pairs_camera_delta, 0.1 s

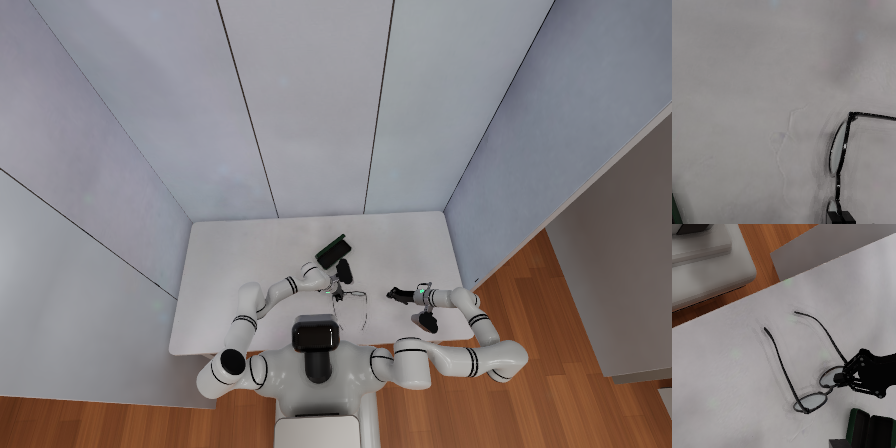R 203 270 1332, -60 12 79, -68 -60 -42, 0. L 23 287 1463, 31 36 88, 19 88 -42, 3. Camera 1474, 0 -48 -88

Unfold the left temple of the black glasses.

R: position x=+0 y=+0 z=+0 rotation rx=+0.1 ry=+0.0 rz=-0.1 | L: position x=-1 y=+3 z=+2 rotation rx=-0.3 ry=-0.1 rz=+0.0 grip=-3
